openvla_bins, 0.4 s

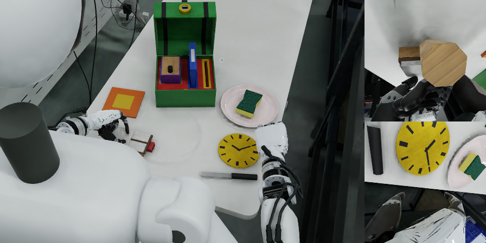R 237 64 1068, 25 15 96, -14 -97 19, 76, tips 10 84 190, 10 183 201, -6 116 148, -24 121 145, -43 126 152. L -167 45 1131, 70 54 47, 25 -80 54, 23, tips 37 106 188, 39 161 196, 43 120 148, 60 122 142, 74 130 132. Camera 938, 0 -63 -77

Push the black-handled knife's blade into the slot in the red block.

124 156 127 89 90 188 216 128 128 128 128 128 128 128 128 128 128 128 128 128 128 128 128 128 128 128 128 128 58 128 128 128 128 128 128 128 128 128 128 128 128 128 128 128
